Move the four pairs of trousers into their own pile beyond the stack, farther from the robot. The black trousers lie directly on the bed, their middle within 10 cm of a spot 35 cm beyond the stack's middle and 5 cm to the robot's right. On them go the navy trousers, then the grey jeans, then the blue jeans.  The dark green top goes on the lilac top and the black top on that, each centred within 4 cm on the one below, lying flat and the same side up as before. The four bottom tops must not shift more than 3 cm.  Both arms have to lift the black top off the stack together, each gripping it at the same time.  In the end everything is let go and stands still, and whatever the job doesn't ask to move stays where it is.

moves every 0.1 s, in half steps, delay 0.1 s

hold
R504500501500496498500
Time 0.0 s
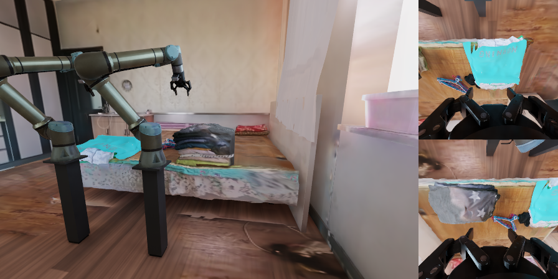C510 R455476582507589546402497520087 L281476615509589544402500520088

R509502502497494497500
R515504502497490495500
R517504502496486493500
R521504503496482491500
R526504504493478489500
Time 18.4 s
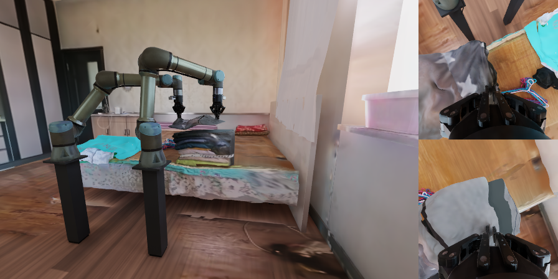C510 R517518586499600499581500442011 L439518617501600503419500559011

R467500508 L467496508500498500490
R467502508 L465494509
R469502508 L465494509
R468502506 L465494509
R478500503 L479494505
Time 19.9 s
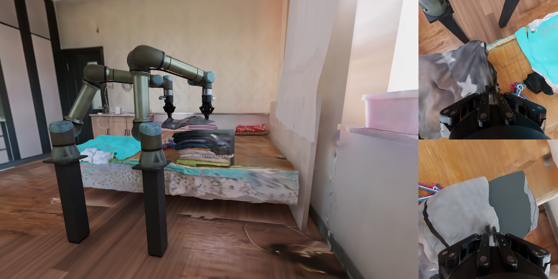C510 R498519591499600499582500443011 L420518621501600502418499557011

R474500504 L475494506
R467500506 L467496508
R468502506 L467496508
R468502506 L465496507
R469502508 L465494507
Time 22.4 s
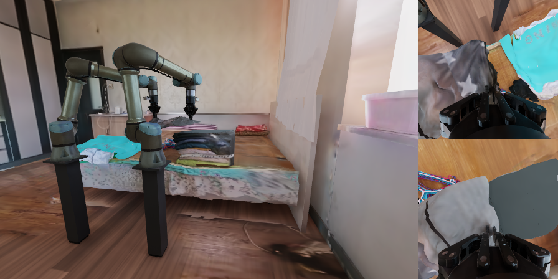C510 R466520599499600499583500444011 L387518627501600503417499556011

R478502503 L479498505
R479502505 L477496506
R476502504 L474496504
R467502506500498500490 L465496507
R468502506 L467496506
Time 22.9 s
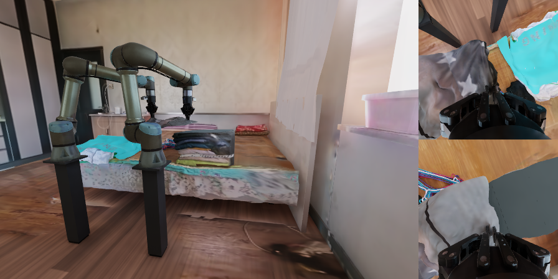C510 R460520600499600499583500444011 L381518629501600502417499555011

R467502506 L467496508
R467502506 L467496506
R467502506 L467498506
R469502508 L467498506
R479502505 L479498505
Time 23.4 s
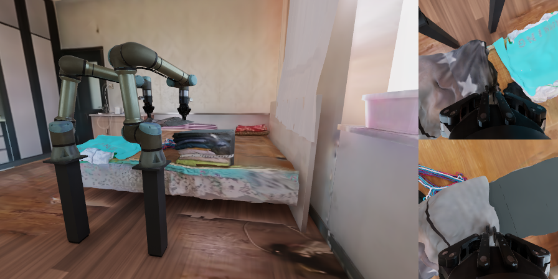C510 R452521602499600499584500445011 L373518630501600502417499555011

R478502503 L478496503
R476502504 L474496504500498500490
R468504506 L467496506
R467502508 L467498506
R467504506500498500490 L465498507
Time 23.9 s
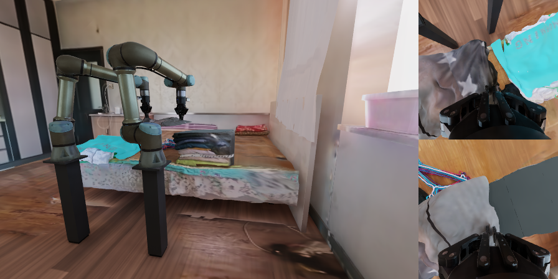C510 R447521603499600499584500445011 L368518631501600502416499555011

R467502506 L467498506
R469504508 L467496506
R468502506 L467496506
R479502505 L477496506
R479502505 L479498505
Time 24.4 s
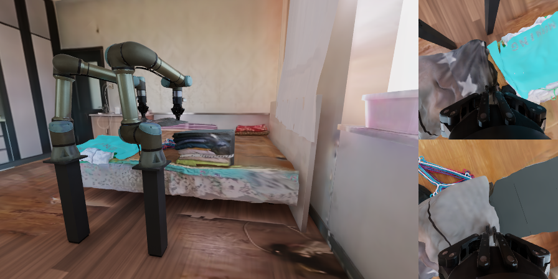C510 R440521605499600499584500446011 L360518633501600502416499555011

R475504506 L475498506501498498490
R469504508 L467500506
R469504508 L467498506
R468506506 L467500506
R469504508500498500490 L467498506
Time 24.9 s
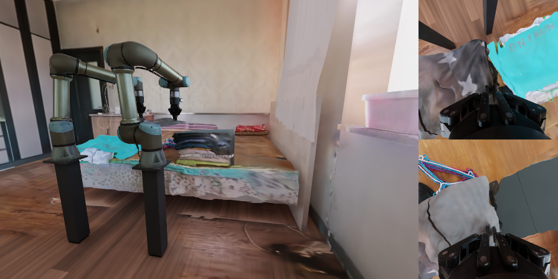C510 R433522607499600499584500446011 L354518634501600503416500554011

R469504508 L467500506
R467506508 L467498506
R479504505 L479498505
R481508505 L481504505
R481512505 L480510503500498500490
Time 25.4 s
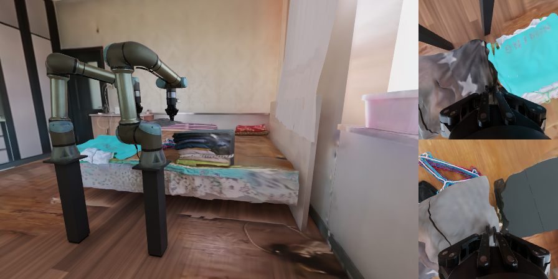C510 R428523608499600499584500446011 L348519635501600503416500554011

R472518505 L470514505
R472520505 L472512505
R472522505 L470514505
R472522505 L472514505
R472520505 L472514505
